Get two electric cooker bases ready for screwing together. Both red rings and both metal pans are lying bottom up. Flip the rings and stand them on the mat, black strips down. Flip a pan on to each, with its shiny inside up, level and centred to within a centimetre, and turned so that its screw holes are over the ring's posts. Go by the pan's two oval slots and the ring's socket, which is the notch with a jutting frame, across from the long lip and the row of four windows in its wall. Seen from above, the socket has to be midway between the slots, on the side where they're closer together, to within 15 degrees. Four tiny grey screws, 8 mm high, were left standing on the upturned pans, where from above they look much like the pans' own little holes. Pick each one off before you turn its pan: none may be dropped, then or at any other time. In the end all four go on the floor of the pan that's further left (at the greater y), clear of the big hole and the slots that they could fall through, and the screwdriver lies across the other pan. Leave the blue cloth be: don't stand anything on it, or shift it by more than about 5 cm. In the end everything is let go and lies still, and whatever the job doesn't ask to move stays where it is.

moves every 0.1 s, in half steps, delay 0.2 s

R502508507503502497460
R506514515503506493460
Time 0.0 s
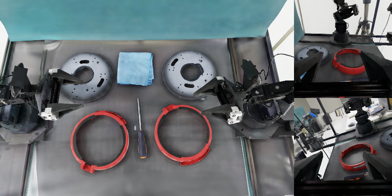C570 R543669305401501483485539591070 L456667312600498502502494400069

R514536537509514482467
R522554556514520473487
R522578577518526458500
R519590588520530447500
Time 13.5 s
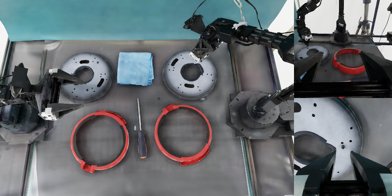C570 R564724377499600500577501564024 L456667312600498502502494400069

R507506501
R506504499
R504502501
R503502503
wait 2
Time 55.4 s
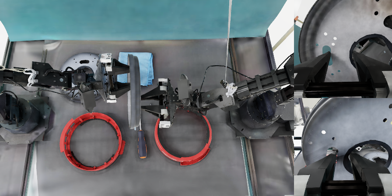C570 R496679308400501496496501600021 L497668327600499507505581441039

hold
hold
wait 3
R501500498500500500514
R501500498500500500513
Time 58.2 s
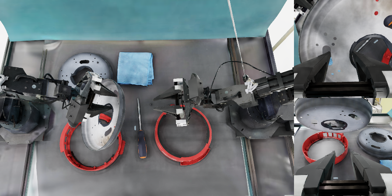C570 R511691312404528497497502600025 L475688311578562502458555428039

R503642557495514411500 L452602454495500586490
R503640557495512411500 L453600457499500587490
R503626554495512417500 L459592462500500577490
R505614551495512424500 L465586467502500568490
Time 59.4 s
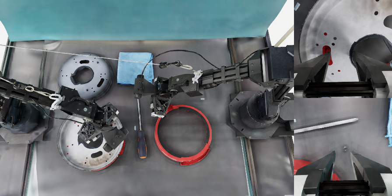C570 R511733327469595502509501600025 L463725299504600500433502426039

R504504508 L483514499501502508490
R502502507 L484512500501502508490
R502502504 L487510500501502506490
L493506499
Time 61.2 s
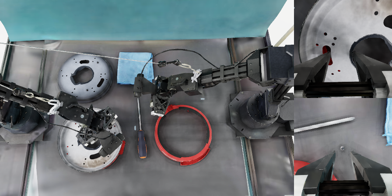C570 R511733328471596502511501599025 L462729298508600504429508430039

L503502500
hold
hold
hold
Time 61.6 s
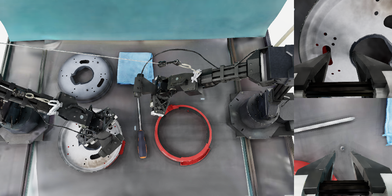C570 R511733328471596502511501599025 L462730297510599504429510430039

hold
R498502499 L502500501500498500514
R496508499 L503498500500498500510
R494518501 L502498501500498500508
R493524499
R494524498 L502496501
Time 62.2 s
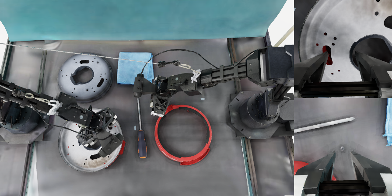C570 R511734328471596502511501599025 L462730298510599504430510430048

R496520499 L500494500
R497514497 L501486498
R500512497 L502480501
R501506498 L503462500
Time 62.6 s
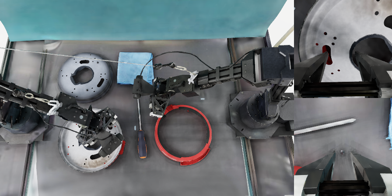C570 R510738329470596502511501599025 L462730298509599504430510429048

R503504497 L507446498
R503504497 L510424500
R503504497 L510408500
R503504497 L508414519498490496476
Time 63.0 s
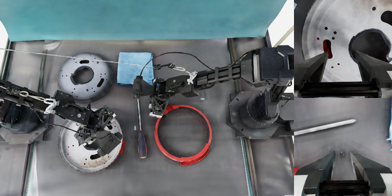C570 R510738329470595502511501599025 L461725298508600505430509429048

R503502497 L503426538498478496476
L497452580495454496486
R503502497 L492470615494434495500
L484488647493416497500
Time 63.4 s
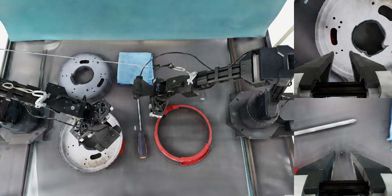C570 R510739329470595502511501599025 L461713301508600505436509424026

L476502660494408501500
L469516665492404504500
L469524665491406505500
L472530665492408507500
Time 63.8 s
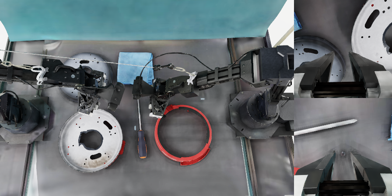C570 R510739328470595502511501599025 L459711326508600505480507402025

L478530665492408504500
L480532656493416502500
L480532649494424501500
L485532617497444500500
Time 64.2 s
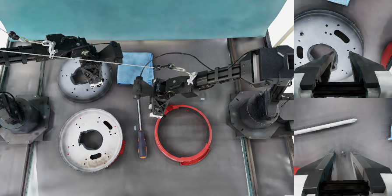C570 R510739328471596502511501599025 L454716350501600503530503405025

L490530589498458499500
L499524553500478497500
L503520528500490497500
L505508517
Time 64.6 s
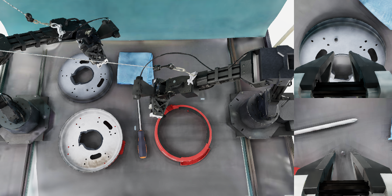C570 R510739328471596502511501599025 L450724371499600500565501424025

L504500511
L502494510
L501494511
L501494511
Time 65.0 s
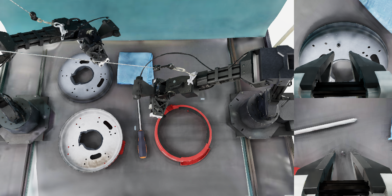C570 R510739328471596502511501599025 L450726373500600500566500425025

L501494511
L502494510
L501498506
hold
hold
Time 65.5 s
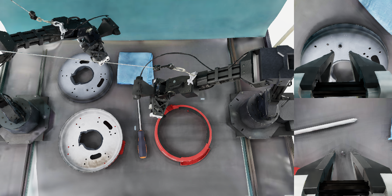C570 R510739328471596502511501599025 L450725374500600500567500426025

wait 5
R500500500500500500475
R500500500500500500475
R500500500500500500488
hold
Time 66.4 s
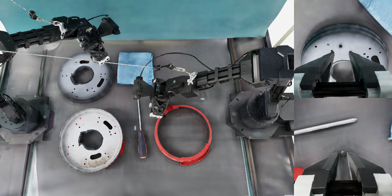C570 R510739328471596502511501599008 L450725374500600500567500426025

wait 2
R499492502
R499482502
R495462496
R488440493499498504497
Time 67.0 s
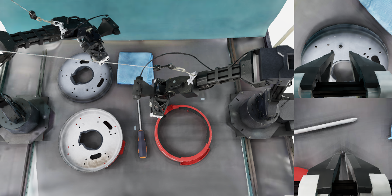C570 R510739328471596502511501599004 L450725374500600500567500426025

R464418478500494510497
R443404462500490513497
R419398438501484511497
R403394419501478511497
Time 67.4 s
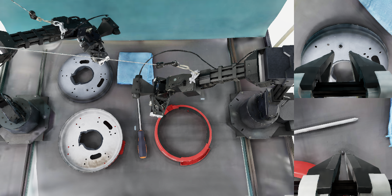C570 R510734327473596501511502599004 L450725374500600500567500426025

R389406405501476508497
R382426397500476503497
R381448396501478498497
R381464396500480497497
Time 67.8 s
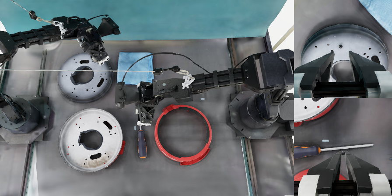C570 R494717313469595498497502600004 L450725374500600500567500426025

R399486411501484498497
R417498428500488500497
R446518456500494503497
R465534477
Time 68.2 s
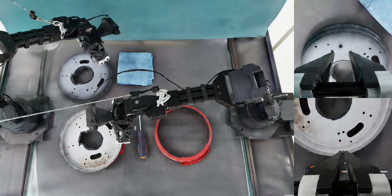C570 R476714296473596495485501599004 L450725374500600500567500426025

R479538491
R484538497498500506497
R490524500
R494516501
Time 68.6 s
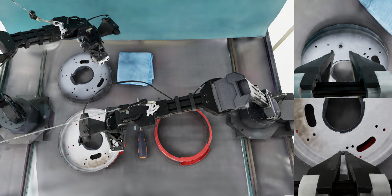C570 R471722291473596494483501599004 L450725374500600500567500426025

R497502500
R497498503
R496494502
R496492502
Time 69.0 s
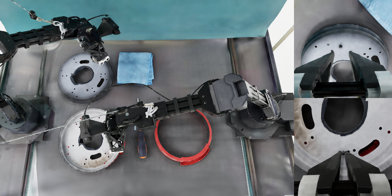C570 R471726291472596494483502599004 L450725374500600500567500426025

R496492502
R496490502
R497492503
R497492500
R497494500
R499492502
R499494502
R498492499
R497492500
R498494499
R498494499
R498494499
R499494502
R499496502
R500496500
hold
R500496500
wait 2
